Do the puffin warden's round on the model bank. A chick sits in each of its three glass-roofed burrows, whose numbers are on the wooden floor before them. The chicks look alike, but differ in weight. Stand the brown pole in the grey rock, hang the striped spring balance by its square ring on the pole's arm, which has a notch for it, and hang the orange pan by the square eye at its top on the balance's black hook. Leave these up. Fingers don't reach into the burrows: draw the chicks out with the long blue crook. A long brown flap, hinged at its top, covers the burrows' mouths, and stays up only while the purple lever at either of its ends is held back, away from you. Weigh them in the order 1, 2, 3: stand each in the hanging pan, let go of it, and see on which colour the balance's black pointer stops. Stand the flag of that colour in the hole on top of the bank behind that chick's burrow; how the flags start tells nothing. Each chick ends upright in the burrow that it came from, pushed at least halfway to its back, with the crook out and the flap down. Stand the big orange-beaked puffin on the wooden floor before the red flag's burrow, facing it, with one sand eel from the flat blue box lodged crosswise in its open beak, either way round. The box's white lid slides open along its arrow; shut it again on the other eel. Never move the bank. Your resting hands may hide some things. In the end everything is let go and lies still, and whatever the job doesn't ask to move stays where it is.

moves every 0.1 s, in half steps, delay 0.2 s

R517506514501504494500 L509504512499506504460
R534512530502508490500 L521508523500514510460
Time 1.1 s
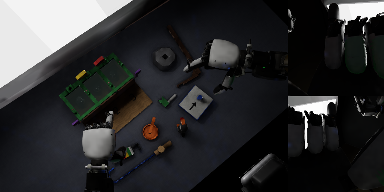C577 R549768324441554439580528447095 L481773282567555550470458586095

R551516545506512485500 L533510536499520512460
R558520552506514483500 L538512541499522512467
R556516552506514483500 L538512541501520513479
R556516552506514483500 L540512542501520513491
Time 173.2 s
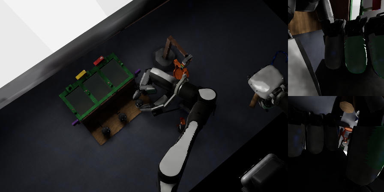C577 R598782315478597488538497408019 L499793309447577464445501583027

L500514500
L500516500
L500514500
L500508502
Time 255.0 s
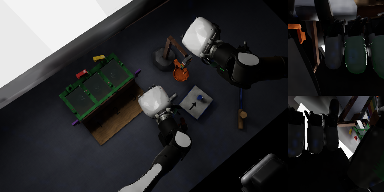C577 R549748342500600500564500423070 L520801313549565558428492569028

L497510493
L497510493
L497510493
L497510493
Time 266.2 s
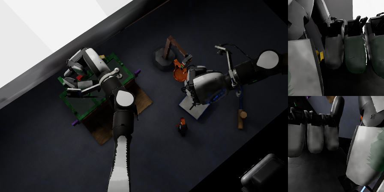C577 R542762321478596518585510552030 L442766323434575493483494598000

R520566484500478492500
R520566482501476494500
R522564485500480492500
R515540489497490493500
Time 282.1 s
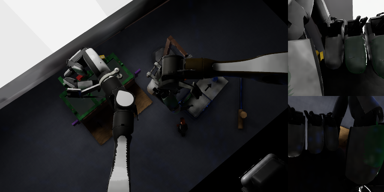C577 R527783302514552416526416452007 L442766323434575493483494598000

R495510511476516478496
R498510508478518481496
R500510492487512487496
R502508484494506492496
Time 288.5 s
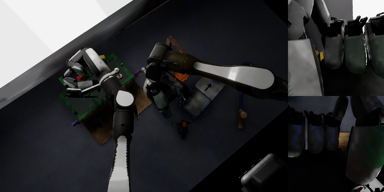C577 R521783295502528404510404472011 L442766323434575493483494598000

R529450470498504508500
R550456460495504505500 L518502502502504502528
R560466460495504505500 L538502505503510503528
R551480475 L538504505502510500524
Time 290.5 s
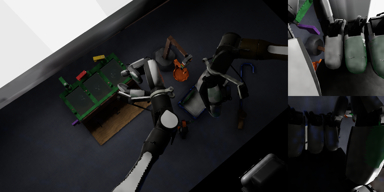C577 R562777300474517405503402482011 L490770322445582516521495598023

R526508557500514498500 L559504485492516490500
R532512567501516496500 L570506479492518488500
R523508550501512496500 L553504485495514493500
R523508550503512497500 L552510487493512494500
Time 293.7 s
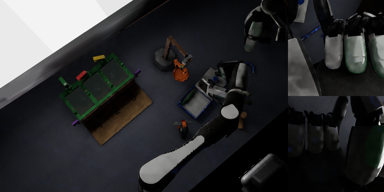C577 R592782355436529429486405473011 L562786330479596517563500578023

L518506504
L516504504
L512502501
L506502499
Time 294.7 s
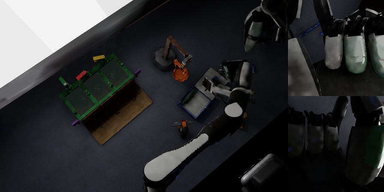C577 R591782355437529428486405473011 L566788331480596518564499576023

L499542496498504500500
L494526490
L486510482
L473502475
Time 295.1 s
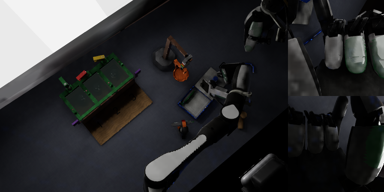C577 R591782355437529428486405473011 L566795331481597517566500575023

L464500469
L456502459
L449502454
L443502452
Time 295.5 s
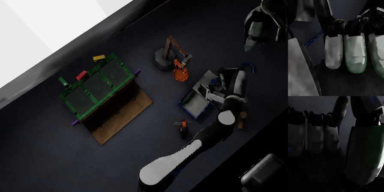C577 R591782355437529428486405473011 L563795325482597518568499574023

L439502451
L441502454
L444502458499496504500
L456502469
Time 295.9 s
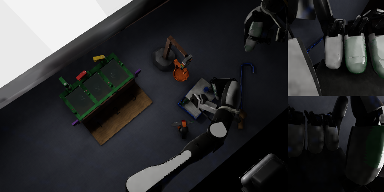C577 R591782355437529428486405473011 L556795317482597518568498573023

L464502477
L476502488
L481502496
L489494504
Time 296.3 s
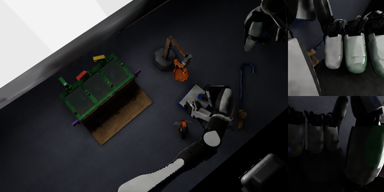C577 R591782355437529428486405473011 L552795312482597518568499573023

L494486507
L494476509
L492466508
L490462506
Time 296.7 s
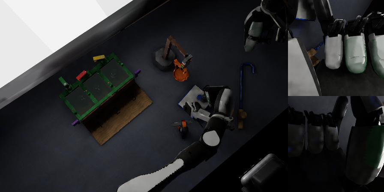C577 R591782355437529428486405473011 L551794312481597516567501574023

L493464503
L496478501
L497488503
L496496501
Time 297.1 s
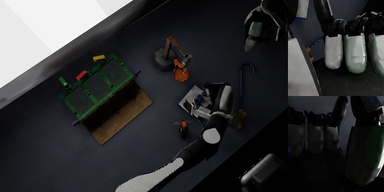C577 R591782355437529428486405473011 L551788313481597517567500574023

L496498501
L496496501
L496498501
L496498501
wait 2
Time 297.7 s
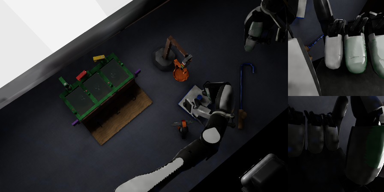C577 R591782355437529428486405473011 L550788313481597517567500575023

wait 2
L513502495500508498527
L525504489500516498527
L538508476500526498521
L545514463499534496513
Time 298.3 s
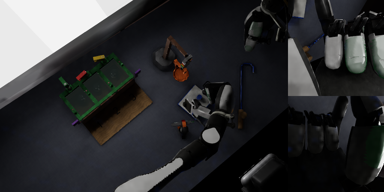C577 R591782355437529428486405473011 L552787313481596519569499572037

L540514443497538495509
L527512428497538497507
L511510445497522497506
L493508443496518499505
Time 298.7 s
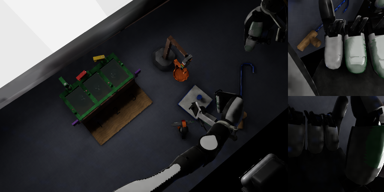C577 R591782355437529428486405473011 L560789304488596524585498552045

L484506435498520502500
L479506421496522499500
L484506445496514499500
L473508449498510500500
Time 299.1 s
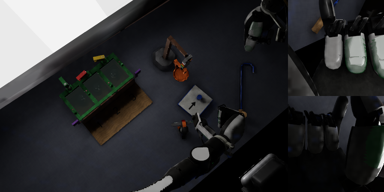C577 R591782355437529428486405473011 L560789293492597525592498539046

L464506443500512502500
L457510427500516502500
L465508447500510502500
L449514464502504502500
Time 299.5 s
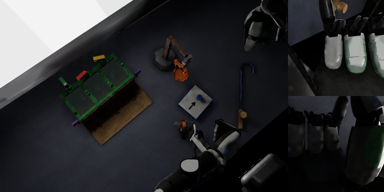C577 R591782355437529428486405473011 L556790282494596527596498528046

L440512476505506505500
L436518473501504504500
L438514482505504507500
L454512487
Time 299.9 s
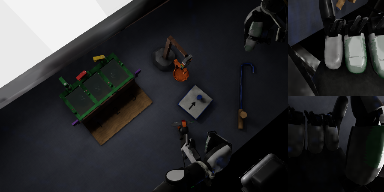C577 R591782355437529428486405473011 L548791277494595530597499523046

L464508494507504504500
L469504499511506505500
L472508498507504504500
L474506498507504504500
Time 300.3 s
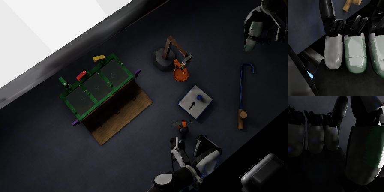C577 R591782355437529428486405473011 L541792276493593536598500519046

L480506498507504504500
L488504499510504502500
L496500501512506501500
L500502502509506498500
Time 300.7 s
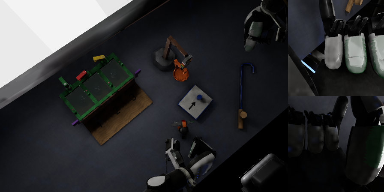C577 R591782355437529428486405473011 L538792276491590543599502516046

L499502504507506497500
L497502505506504499500
L499502504506502499500
L502504500
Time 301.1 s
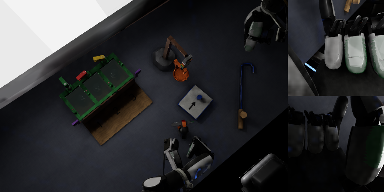C577 R591782355437529428486405473011 L537791277493587549599501512046

L502506498
L502504498
hold
hold
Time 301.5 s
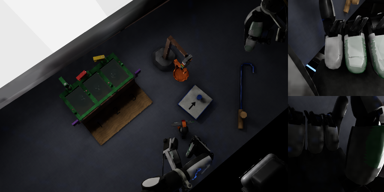C577 R591782355437529428486405473011 L537792277494586550599500512046

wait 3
L499506514
L499514524
L499510522
L499508520
L499508520
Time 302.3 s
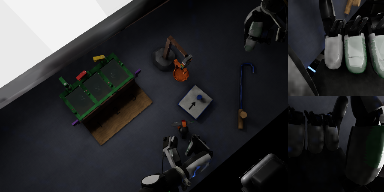C577 R591782355437529428486405473011 L537794280494587550599500512046

L499508520
L500506518
L501506515
L501506515
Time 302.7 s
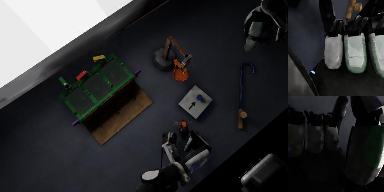C577 R591782355437529428486405473011 L536796283494587550599500513046

L501506515
L501506515
L502502511
L501500506
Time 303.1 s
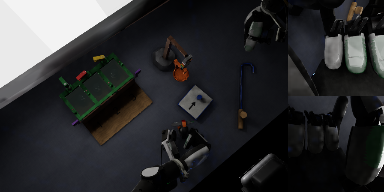C577 R591782355437529428486405473011 L536797285494586550599500513046

hold
hold
L500498500500500500460
L502498500500500500460
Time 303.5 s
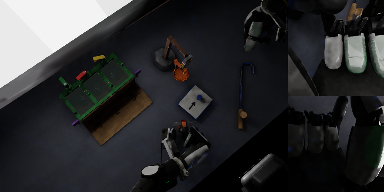C577 R591782355437529428486405473011 L536797286494586550599500512046

L502498500500502500465
L500498502500500500473
L500498502500500500473
L500498500500500500473
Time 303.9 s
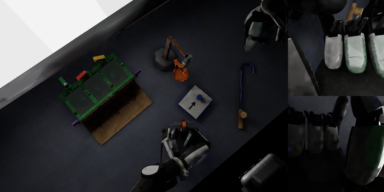C577 R591782355437529428486405473011 L536797286494587550599500512030

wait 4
L498482500
L498464500
L488450506502498502490
L475450509502494502490
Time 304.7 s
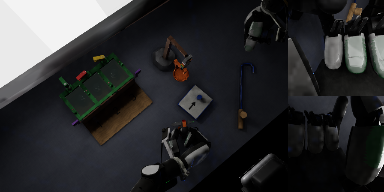C577 R591782355437529428486405473011 L537795286495587549599499512030

L451462518503486503490
L429478523501480504490
L423490521499480504490
L421490521501478504490
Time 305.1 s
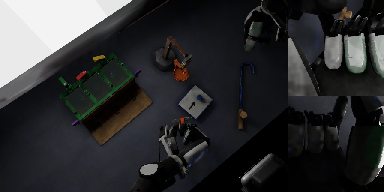C577 R591782355437529428486405473011 L531788288492587549598499518030

L417492522502476502490
L417492522500476502490
L444494514500486502490
L444492514502486502490
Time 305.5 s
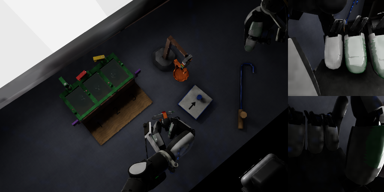C577 R591782355437529428486405473011 L517787292484587546595500533030

L433492515500480502490
L422490519500476502490
L444492514502484502490
L442492511502484502490
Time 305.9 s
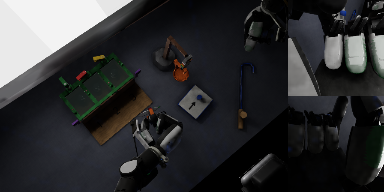C577 R591782355437529428486405473011 L507785295479587544590500543030

L435492514502482500490
L422492517502478500490
L442494511502484502490
L446494510502486502490
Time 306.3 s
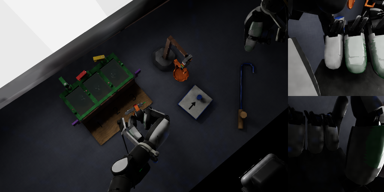C577 R591782355437529428486405473011 L495784298474587541584500554030

L448494513500484500490
L445494514500484500490
L463496510502490502490
L476510505502494502490
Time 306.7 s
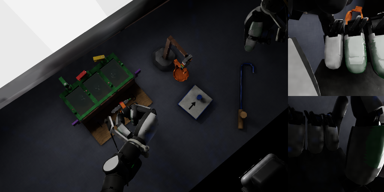C577 R591782355437529428486405473011 L486783300470587539579500562030

L485520503500496500490
L491524502
L496524501
L500520500
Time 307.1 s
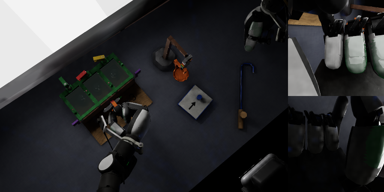C577 R591782355437529428486405473011 L481785301467587537576501565030

L504520499
L504518501
L502518500
L502518500
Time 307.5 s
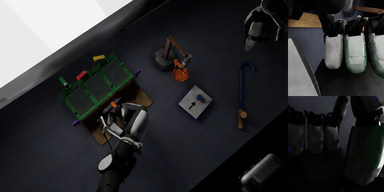C577 R591782355437529428486405473011 L481788301467587537576501565030

L502512498
L502508498
hold
hold
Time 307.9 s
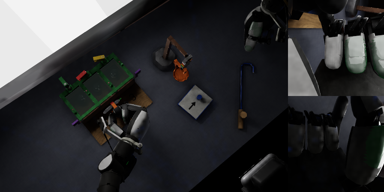C577 R591782355437529428486405473011 L481790301468587537576501565030

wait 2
L504506501502494500490
L506512501502490500490
L509514498498494498490
L511518496497496497490
L506516499500492500490
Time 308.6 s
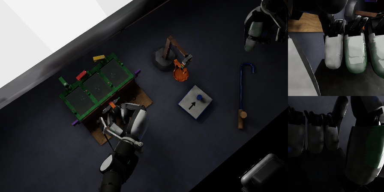C577 R591782355437529428486405473011 L481792301465586537573500568030

L506516499500490500490
L511518498498492498490
L513516499498494498490
L509512498
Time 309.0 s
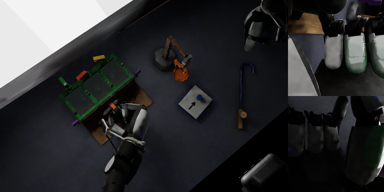C577 R591782355437529428486405473011 L481794301462585536569500572030

L508506500
L504502499
hold
L500506500
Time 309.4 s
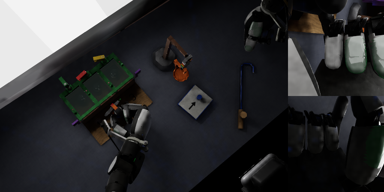C577 R591782355437529428486405473011 L481795301463586534568500574030

L500510502
L500514502
L500516500
L500512498
L500500500500500500490
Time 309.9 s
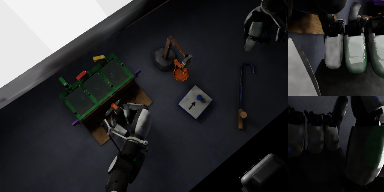C577 R591782355437529428486405473011 L482796302463586536568499573030

hold
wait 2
L498502500500500500525
L498502500500500500525
L500502500500500500521
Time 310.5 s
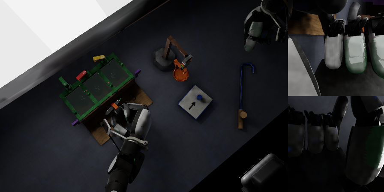C577 R591782355437529428486405473011 L482796302463585537569499573030

L500500500500500500513
L500500500500500500509
L500500500500500500506
L500500500500500500505
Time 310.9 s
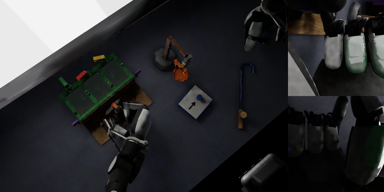C577 R591782355437529428486405473011 L482796302463585537568499573045

L500500500500500500505
L500500500500500500505
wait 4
L509496486
L520492474
L535486463
L540482460
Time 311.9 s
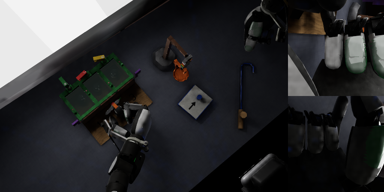C577 R591782355437529428486405473011 L483796300462585537568499573046

L527488471
L527480471
L530466466
L533462464
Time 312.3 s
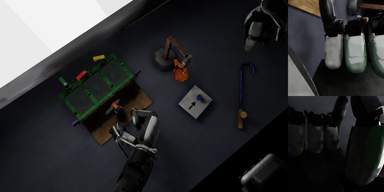C577 R591782355437529428486405473011 L489793295462585536568499573046

L530466468
L515480481
L504492491
L498498498
